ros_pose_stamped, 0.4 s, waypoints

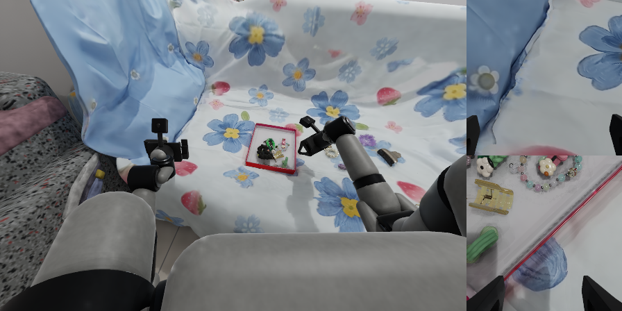R 592 -249 93, 40 25 -88, 53 -85 0, 52. L 540 272 181, 93 1 -37, 1 -100 0, 89. Base. Camera 60 62 617, 69 -1 -72, -1 -100 1
right_pose: {position: {x: 0.5915, y: -0.2494, z: 0.0928}, orientation: {x: -0.933, y: -0.265, z: -0.234, w: 0.066}}
right_gripper: {position: 0.0523}
left_pose: {position: {x: 0.5401, y: 0.2724, z: 0.1810}, orientation: {x: -0.828, y: -0.001, z: -0.560, w: 0.003}}
left_gripper: {position: 0.0887}
base: {forward: 0.0000, left: 0.0000, turn_left: 0.000}

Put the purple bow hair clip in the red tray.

right_pose: {position: {x: 0.5797, y: -0.3062, z: 0.0955}, orientation: {x: -0.915, y: -0.320, z: -0.232, w: 0.078}}
right_gripper: {position: 0.0513}
left_pose: {position: {x: 0.5401, y: 0.2724, z: 0.1808}, orientation: {x: -0.826, y: 0.000, z: -0.564, w: 0.003}}
